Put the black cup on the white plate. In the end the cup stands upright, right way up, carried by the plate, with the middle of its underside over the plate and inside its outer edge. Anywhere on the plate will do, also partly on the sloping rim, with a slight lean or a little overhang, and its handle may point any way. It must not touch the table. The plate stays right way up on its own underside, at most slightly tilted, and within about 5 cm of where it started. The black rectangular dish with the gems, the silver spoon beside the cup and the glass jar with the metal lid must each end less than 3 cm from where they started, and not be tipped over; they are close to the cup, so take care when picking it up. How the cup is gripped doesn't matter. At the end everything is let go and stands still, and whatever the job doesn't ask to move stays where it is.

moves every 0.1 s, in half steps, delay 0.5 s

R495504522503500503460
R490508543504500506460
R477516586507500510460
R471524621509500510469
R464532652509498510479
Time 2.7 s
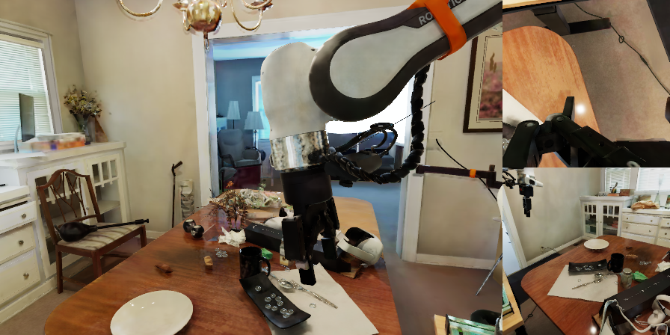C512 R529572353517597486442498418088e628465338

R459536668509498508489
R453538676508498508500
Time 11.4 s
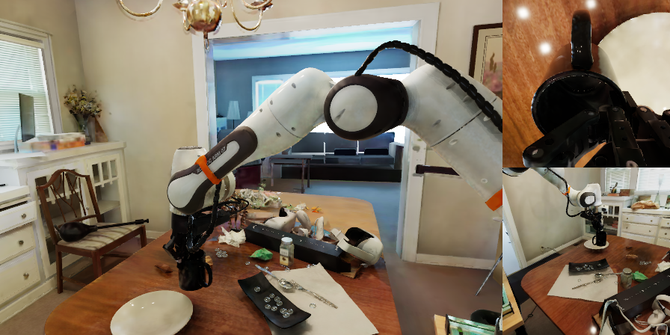C512 R443618435487599504444497417009e549508380

R464530502507504494491
R479522513507504494491
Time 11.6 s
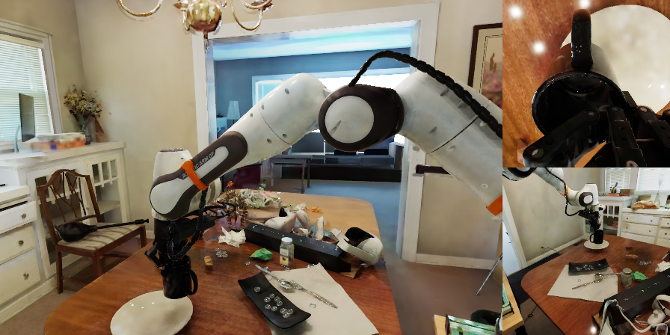C512 R435619427488599504444496417009e545513378

R490504517505504493491
R495490517505504493491
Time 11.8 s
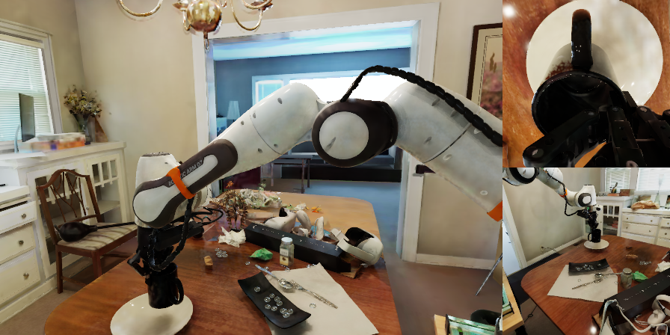C512 R429623422488599504444496417009e542519376

R497482516505504493491
R499478517505504493491
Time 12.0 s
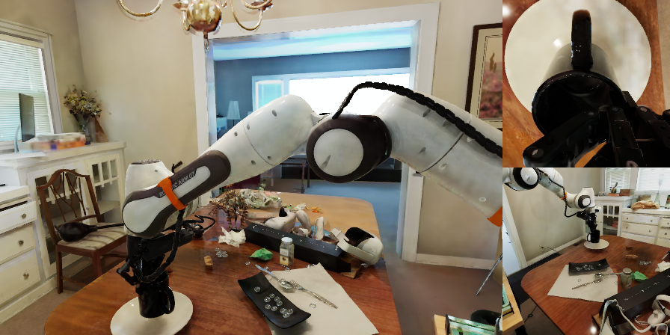C512 R426627420488599504444496417009e540524376

R502480516505504493491
R501482513505504493491
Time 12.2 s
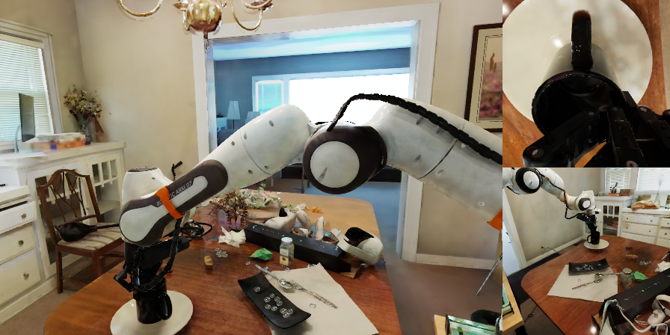C512 R425629420488599504444496417009e540526376

R500488509504504495491
R500496504
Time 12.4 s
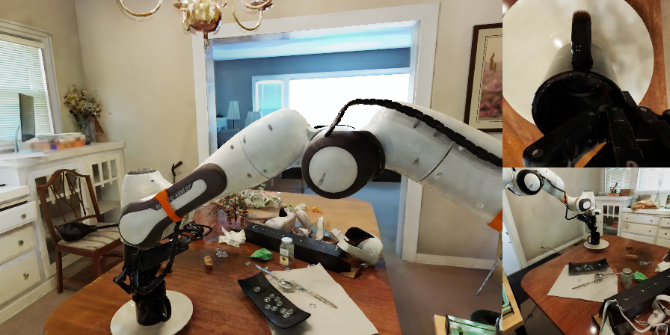C512 R425629420487599504444496417009e539527376

hold
hold
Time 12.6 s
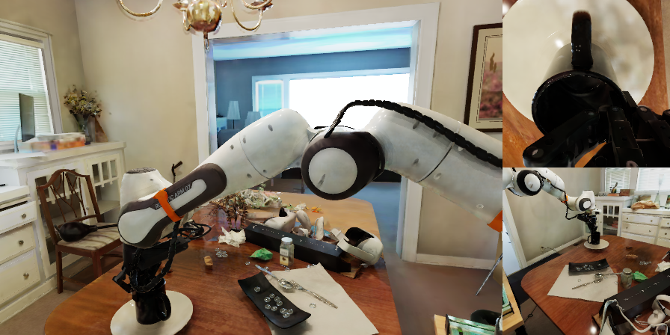C512 R425628421489599505443498418009e539527376

hold
hold
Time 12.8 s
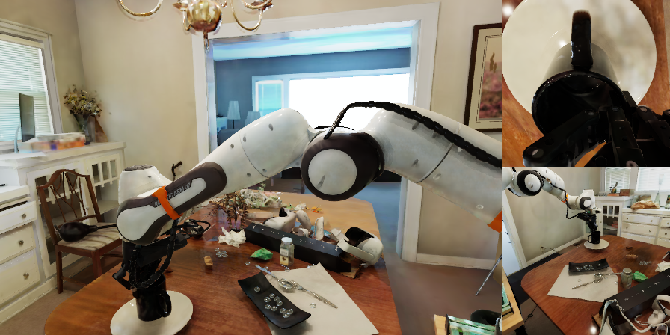C512 R425626422490599506442499418009e539528376

hold
hold
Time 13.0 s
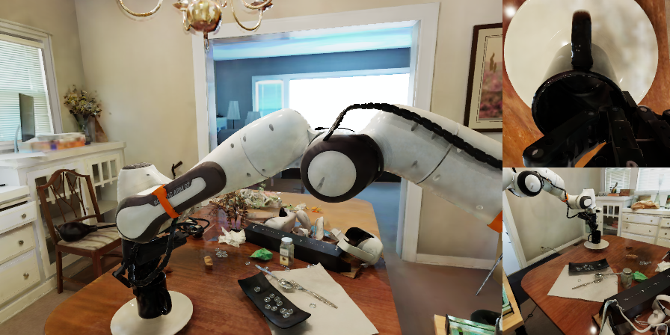C512 R425626423491599507442500419009e539528376

hold
hold
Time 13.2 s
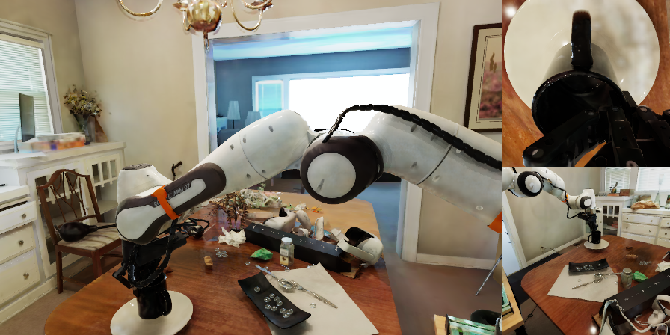C512 R425627423491599507442500419009e539529376

hold
hold
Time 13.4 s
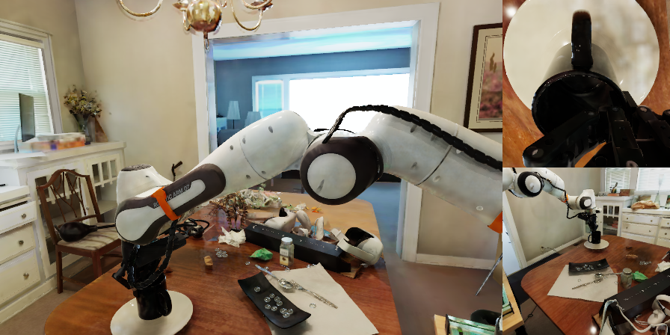C512 R425627422491599507442501419009e539529376

hold
R502508501
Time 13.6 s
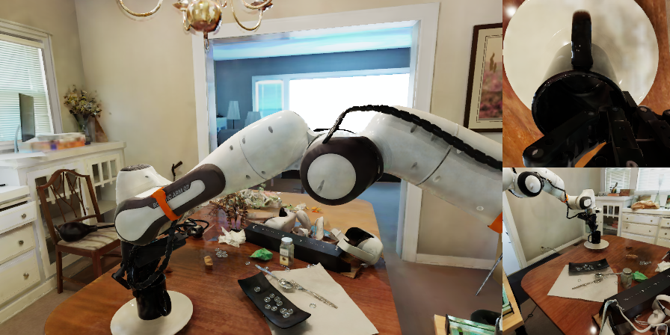C512 R425627422491599507442501419009e539529376

R500520500
R500532500
R500542500
R497542501
R495536502
R489526504
R487520505
R484512506501500507491
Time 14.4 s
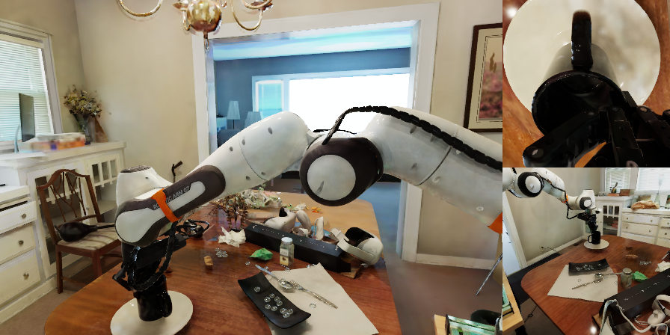C512 R426629422492599507442501419009e539530376

R484510506501500507491
R484508506499500506491
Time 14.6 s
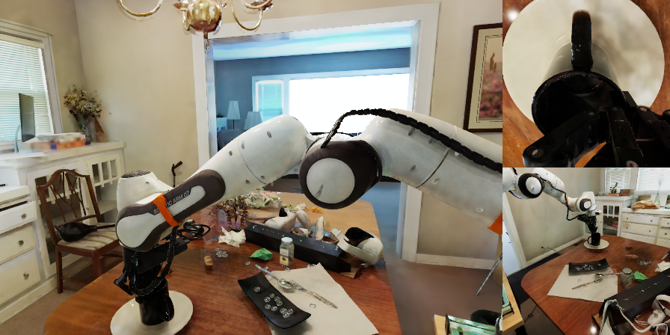C512 R427632422493600507442501419009e538531376

R486508507
R487508505
